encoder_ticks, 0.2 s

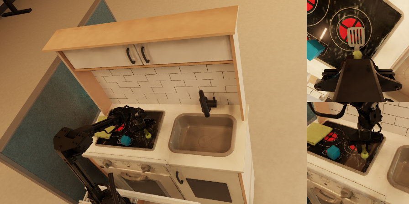R joints -9 8 29 15 44 -55, 304 -27 44, 17 11 -98, 58 -82 1, 19. Camera -180 -503 857, 55 43 -71, 29 -90 -32
1940,2135,2377,2220,2549,1422,19

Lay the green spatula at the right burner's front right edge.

1935,2149,2394,2228,2518,1422,0
